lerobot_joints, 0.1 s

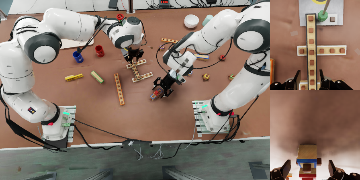R joints 27 15 23 -155 91 142 15, 132 -159 24, -42 56 -71, -80 -60 0, 80. L joints -38 30 -18 -104 10 131 -79, 358 -5 111, -1 1 -100, 31 -95 -1, 43. Camera -257 11 1030, 39 -1 -92, -5 -100 -1
{"right_j1.pos": 27.3, "right_j2.pos": 15.4, "right_j3.pos": 23.1, "right_j4.pos": -154.7, "right_j5.pos": 90.8, "right_j6.pos": 142.3, "right_j7.pos": 15.3, "right_grip.pos": 90, "left_j1.pos": -38.3, "left_j2.pos": 30.0, "left_j3.pos": -18.5, "left_j4.pos": -104.0, "left_j5.pos": 9.9, "left_j6.pos": 130.7, "left_j7.pos": -79.2, "left_grip.pos": 47}

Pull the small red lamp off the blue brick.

{"right_j1.pos": 27.2, "right_j2.pos": 16.5, "right_j3.pos": 23.1, "right_j4.pos": -154.0, "right_j5.pos": 90.6, "right_j6.pos": 142.4, "right_j7.pos": 15.1, "right_grip.pos": 89, "left_j1.pos": -38.4, "left_j2.pos": 30.0, "left_j3.pos": -18.4, "left_j4.pos": -104.0, "left_j5.pos": 9.9, "left_j6.pos": 130.7, "left_j7.pos": -79.2, "left_grip.pos": 48}
